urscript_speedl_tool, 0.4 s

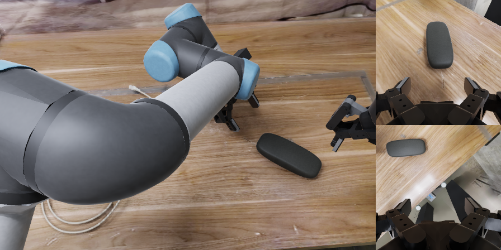R 268 471 263, 2 100 0, 80 -2 -60, 85. L 143 714 523, 55 72 -42, -60 0 -80, 85. Camera 783, 0 82 57, 100 0 0

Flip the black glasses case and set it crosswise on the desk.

speedl(in_tool([0.000, 0.000, 0.000, 0.00, 0.00, 0.00]), a=5) # right
rq_move(0) # right
speedl(in_tool([0.005, 0.011, 0.132, 0.12, -0.01, -0.12]), a=5) # left
rq_move(0) # left
